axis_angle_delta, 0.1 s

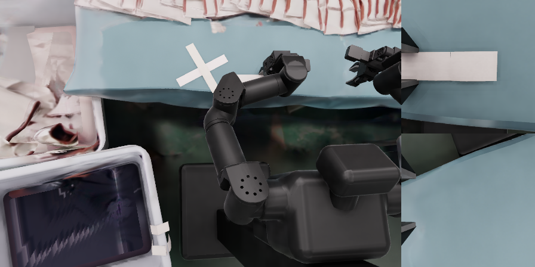R 444 -349 101, 0 0 -100, 94 -34 0, 54. L 456 -6 12, 1 0 -100, -100 -3 -1, 34. Camera 73 447 1149, 13 -16 -98, -2 -99 16

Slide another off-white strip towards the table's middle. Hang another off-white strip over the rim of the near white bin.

right position: 0.0 0.0 0.0; rotation: 0.73 0.14 0.67 0.1; gripper: 5.4
left position: -0.2 0.0 0.2; rotation: 0.21 0.97 0.13 0.1; gripper: 0.0
